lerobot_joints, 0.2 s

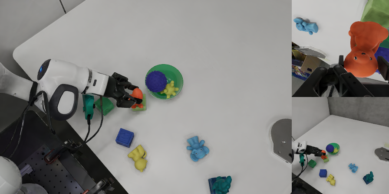R joints 90 66 -50 -145 38 188 44, 507 37 146, 57 -54 -62, 48 83 -29, 58. Camera 280 -245 1082, 24 26 -94, 72 -69 0
{"j1.pos": 90.3, "j2.pos": 66.3, "j3.pos": -50.1, "j4.pos": -145.3, "j5.pos": 38.5, "j6.pos": 188.3, "j7.pos": 44.3, "grip.pos": 67}

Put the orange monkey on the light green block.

{"j1.pos": 89.8, "j2.pos": 72.5, "j3.pos": -48.3, "j4.pos": -140.8, "j5.pos": 40.5, "j6.pos": 188.6, "j7.pos": 47.8, "grip.pos": 21}
